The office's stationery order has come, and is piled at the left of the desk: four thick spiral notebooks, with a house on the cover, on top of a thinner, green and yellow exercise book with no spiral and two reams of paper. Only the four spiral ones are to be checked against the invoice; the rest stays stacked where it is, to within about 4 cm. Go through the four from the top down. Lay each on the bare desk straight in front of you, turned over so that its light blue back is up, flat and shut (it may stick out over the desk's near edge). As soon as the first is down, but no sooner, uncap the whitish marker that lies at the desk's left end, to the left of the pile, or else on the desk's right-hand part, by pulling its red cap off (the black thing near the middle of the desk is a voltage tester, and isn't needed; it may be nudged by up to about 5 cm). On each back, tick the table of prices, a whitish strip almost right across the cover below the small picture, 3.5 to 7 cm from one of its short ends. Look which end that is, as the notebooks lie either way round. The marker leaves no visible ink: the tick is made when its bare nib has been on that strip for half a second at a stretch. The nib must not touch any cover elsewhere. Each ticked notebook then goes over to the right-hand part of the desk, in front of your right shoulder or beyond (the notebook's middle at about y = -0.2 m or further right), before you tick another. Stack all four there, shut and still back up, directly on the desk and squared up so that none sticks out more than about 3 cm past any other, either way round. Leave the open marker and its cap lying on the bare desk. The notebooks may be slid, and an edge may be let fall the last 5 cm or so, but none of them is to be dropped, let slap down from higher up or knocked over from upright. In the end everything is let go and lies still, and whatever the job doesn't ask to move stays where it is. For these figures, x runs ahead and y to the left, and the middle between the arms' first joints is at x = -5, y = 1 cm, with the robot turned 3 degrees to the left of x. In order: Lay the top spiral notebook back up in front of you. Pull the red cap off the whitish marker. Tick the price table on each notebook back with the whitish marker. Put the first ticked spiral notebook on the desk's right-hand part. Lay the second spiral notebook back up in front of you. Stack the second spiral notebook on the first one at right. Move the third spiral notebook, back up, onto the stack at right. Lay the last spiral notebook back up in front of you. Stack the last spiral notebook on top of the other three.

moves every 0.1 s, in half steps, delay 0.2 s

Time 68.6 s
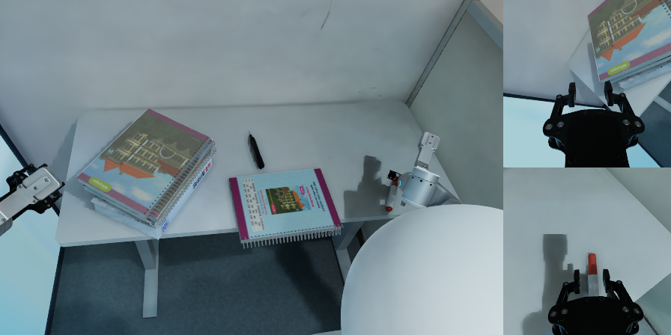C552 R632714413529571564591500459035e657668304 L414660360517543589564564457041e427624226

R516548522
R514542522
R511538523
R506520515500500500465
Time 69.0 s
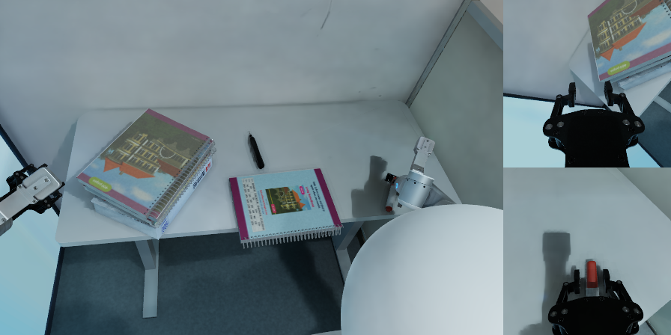C552 R635724418529571564591500459035e654670305 L414660360517543589564564457041e427624226

R504506504500500500465
R500498502502500500479
R500498500500500500483
R500500500500500500483
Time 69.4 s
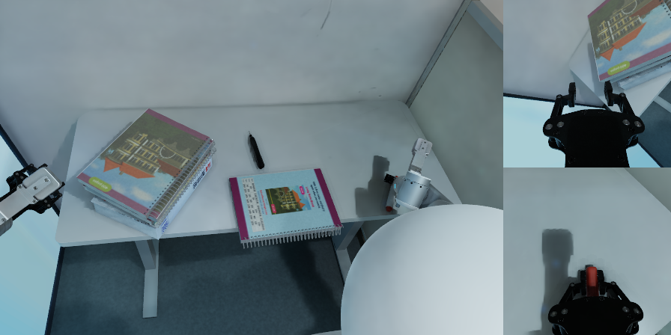C552 R636728420529571564591500459017e652671307 L414660360517543589564564457041e427624226

R500500500500500500483
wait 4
R500466500
R500434500
R482406502504494504490 L534498504513508506500
R460402495505488509490 L566496508525518511500
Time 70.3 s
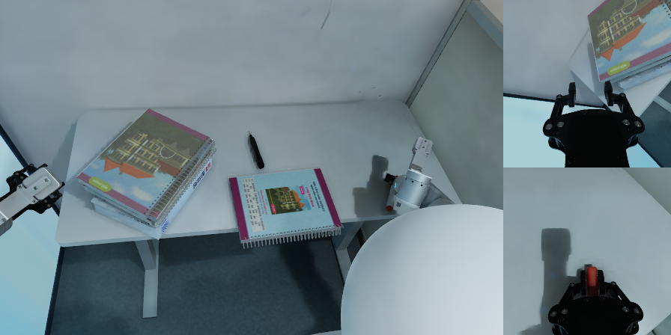C552 R636724420529572563591500459017e653670307 L414660360517543589564564457042e427624225

R427406488508478517490 L606500506534528516500
R400414480509470525490 L628494509546534521500
R390418475509468525490 L644502507546536521500
R390422473507468525490 L648502511548536522500
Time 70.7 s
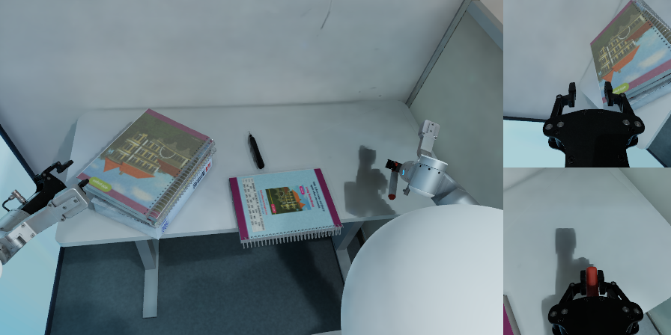C552 R624706418514571569595510470017e657666306 L430658362527524593549580465042e427624225

R386424475509466527490 L654508512546538519500
R386424475511466527490 L652516511542536517500
R384434473509466527490e490514503 L646524511536530516500
R380442472509466527490e483520506 L640530512533528514500
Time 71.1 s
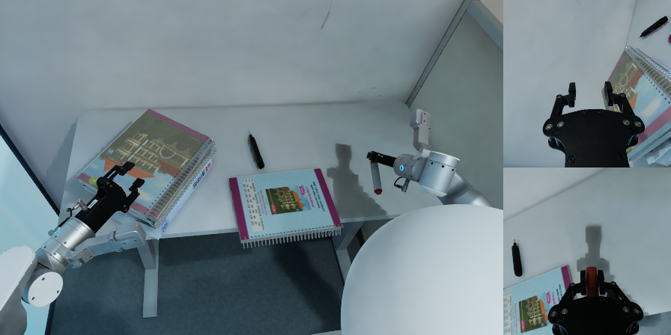C552 R600690412482567572595531495017e660664304 L459658364549497587527595487042e425630233

R375460469507464529490 L636536510529526511500
R379470470507464529490 L630542511527522511500
R379482470509466529490 L630548509523520511500
R379490470507464529490 L628552511521518508500
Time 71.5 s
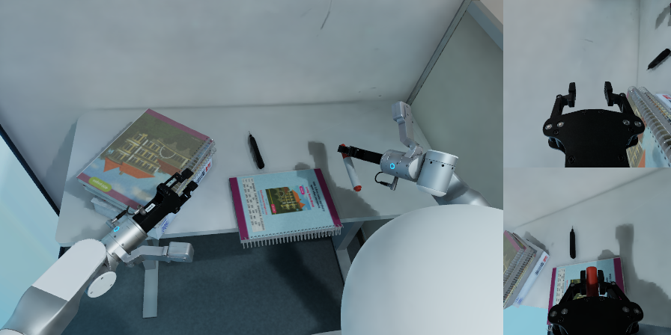C552 R574679406450555567584549522017e656667305 L488664366566484573515599508042e423641248

R377498468505464529490 L626552508521518508500e532584574
R379498470507466529490 L628552509523518509500e542588571
R394502474505470525490 L624550510521518506500
R414504478504474519490 L626550510521518508500
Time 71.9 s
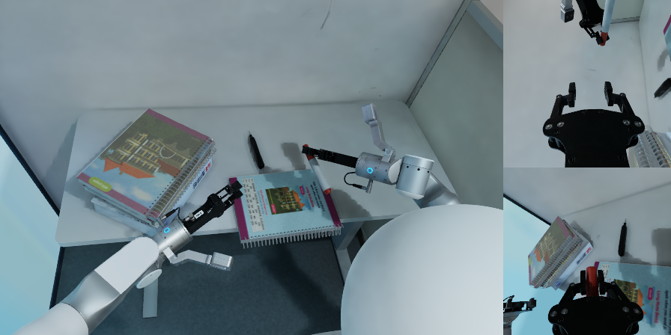C552 R547675400423536553562563546017e649672308 L514675367577479560508597523042e428656263

R455502491503486510490e469516508 L606540510519514506500
R488500499e486512500 L586530508516512504500
L546516505508506503500
L516502502
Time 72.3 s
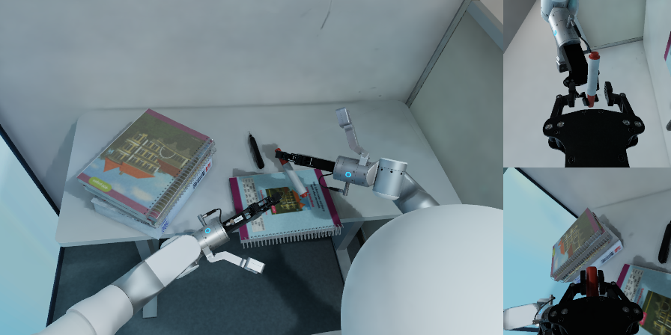C552 R533675396413526542547568556017e642676311 L536684369584475548506593537042e437668277

hold
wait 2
L526494517
L551488530
L561480531
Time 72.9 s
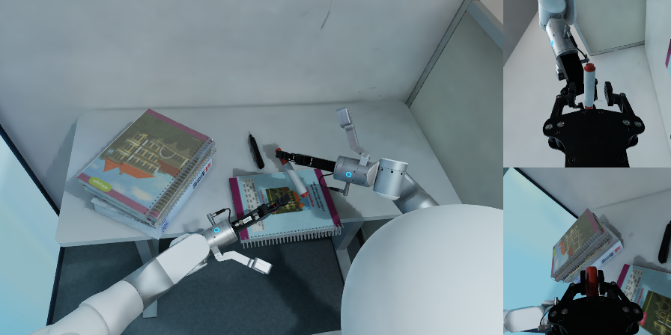C552 R533675396413526542547568556017e642677311 L541686370585475546506592538042e441670280

L557480531
L532486518500498498460
L511492505500498498460
L500498500500500500472
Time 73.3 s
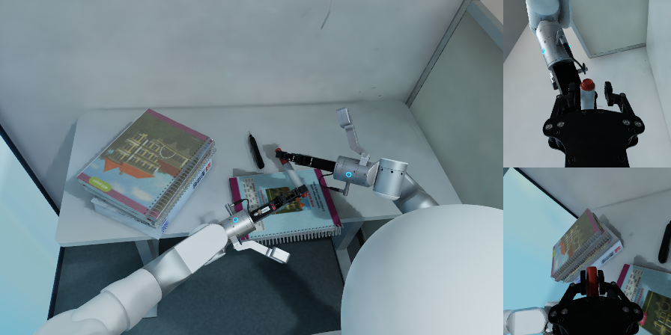C552 R533675396413526542547568556017e642677311 L551683376585475546506592538035e447672286

L500500500500500500484
L500500500500500500484
L500500500500500500484
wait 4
R488494519
R476486537
R478480550500502498490 L502500496
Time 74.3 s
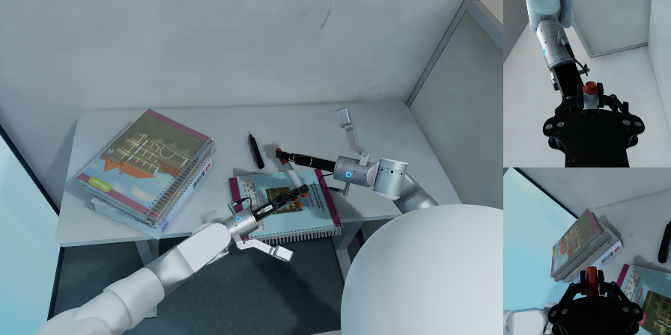C552 R533675396413526541547568556017e641676311 L551682376585475547506592539018e447673287

R486480549500502496490 L502500496
R542490541504506484490
R593500533505508474490
R620520538506510464490
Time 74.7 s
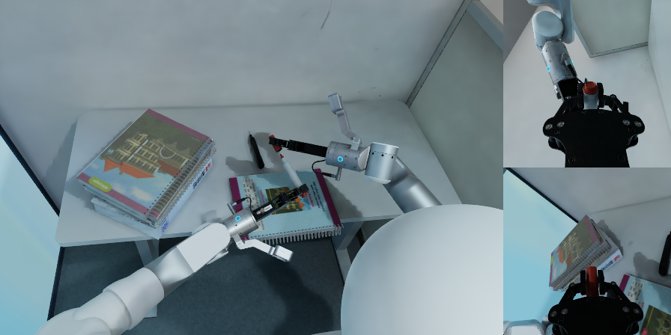C552 R530672405414528542549567555017e636673317 L552683376585475546506592539018e447673287

R625528547509512461490 L498498504
R612558561509512457490
R596582572507514453490
R578598573507514453490 L481496512483500488490
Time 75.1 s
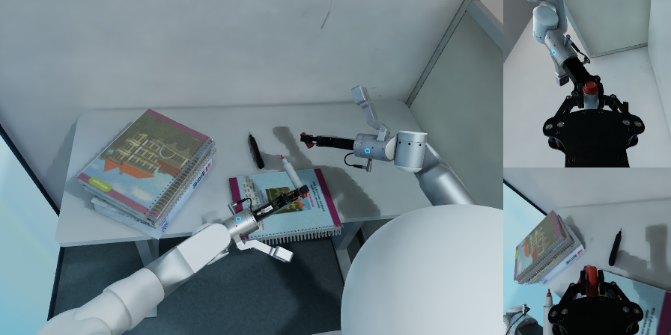C552 R554678414427547550569549554017e643666317 L552683376585475546506592538018e447673287

R568600574507512453490 L463492522465498476490
R556602571505510456490 L455496527457496473490
R552598570507510460490 L455496523457498471490
R534590558505508472490 L453494523457498471490
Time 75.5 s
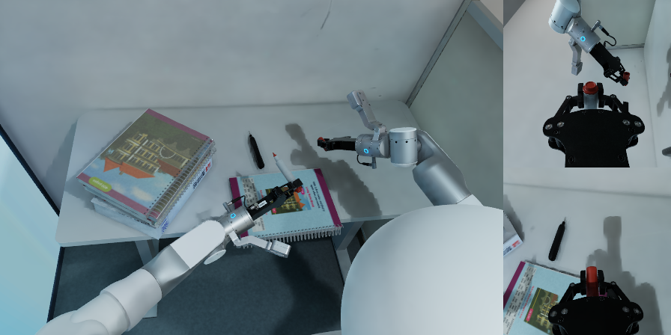C552 R570699429453565559586518549017e640661321 L547681379581473552517596522018e446673286

R517580544502506482490 L453494523455498471490
R502574536501504492490 L453494523457498471490
R492572531 L455494523457498471490
R496558518 L455492523457498471490
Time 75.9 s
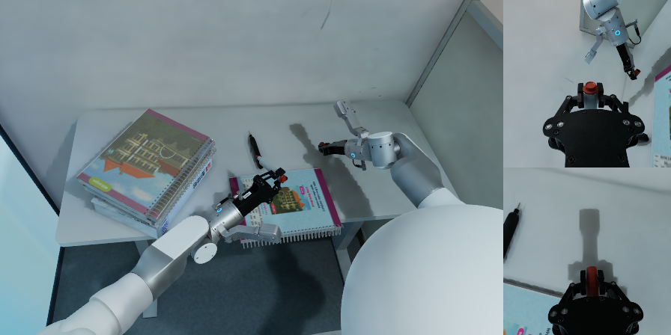C552 R576717441468570563590501544017e629661326 L537680385574475562539592490018e443672282

R501542508 L455492521457498471490
R506520505500500498519 L455492521457498471490
R504506502500500498519 L455490523457498471490
R507466489500500498516 L453488525457498471490
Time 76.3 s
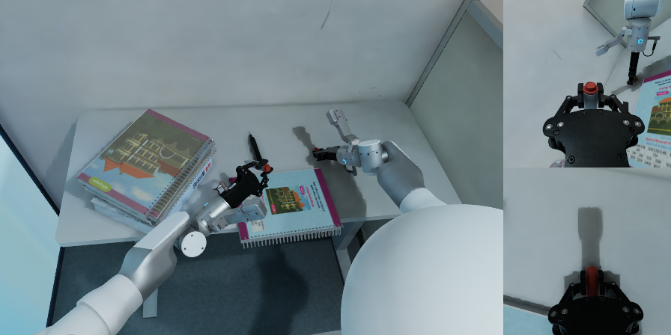C552 R575728444468570564590501544018e620661328 L527679391568481571559572463018e440670279

R511432475 L453488525457498471490
R521416456501502508509 L467496522459498473490e495498491
R523416438500504516509 L479502522461498473490e500506496
R537434404500514538506e613560410 L502520516465498474490
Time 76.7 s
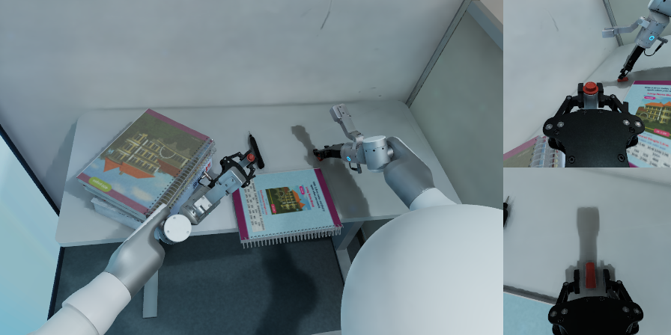C552 R576719440469571563590501543037e629662325 L517678397563492577573541445017e438667277

R544450376498522556500e618580371 L522532515468498478490
R557474356494524566500 L541546513470500478490
R553474353496526568500 L547548513472500479490
R536498343494530570500 L532532506483500488490
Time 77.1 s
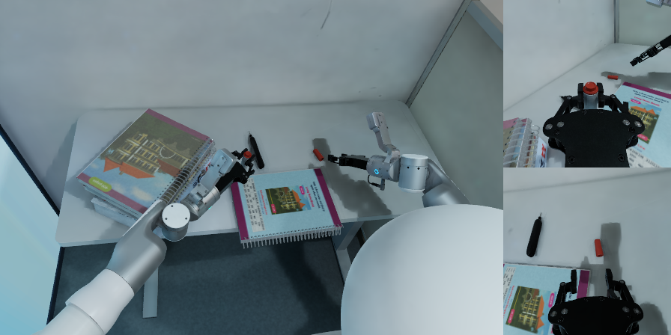C552 R584705419455559567589532532044e651671306 L518682401561502579579512440017e439669278

R515512339493530576500 L512508499
R478542344492526574500
R454560360490526567500e472550360
R423574378491522563500e429580379
